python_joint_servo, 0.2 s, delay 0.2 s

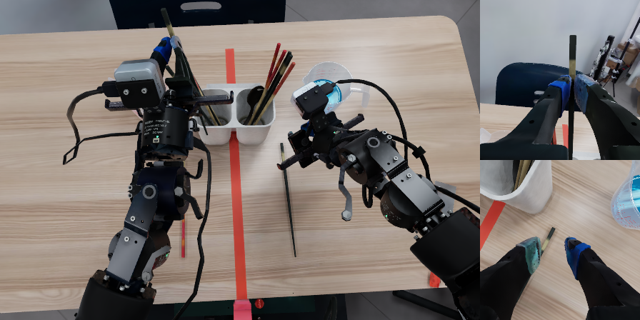R joints 34 38 -52 76 50 0 -41, 376 -115 106, 49 30 -82, 50 -87 -2, 21. L joints -14 -7 24 98 -18 23 10, 430 79 324, 100 -6 5, -7 -98 20, 5. Camera 140 7 754, 28 -2 -96, -5 -100 1
right.servo_j([0.588, 0.663, -0.909, 1.324, 0.868, 0.002, -0.714])
right.gripper.move(0.021)
left.servo_j([-0.246, -0.114, 0.421, 1.707, -0.307, 0.404, 0.171])
left.gripper.move(0.005)

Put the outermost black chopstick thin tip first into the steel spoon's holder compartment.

right.servo_j([0.522, 0.543, -0.880, 1.242, 0.913, -0.199, -0.725])
right.gripper.move(0.022)
left.servo_j([-0.294, -0.100, 0.451, 1.581, -0.335, 0.386, -0.008])
left.gripper.move(0.000)
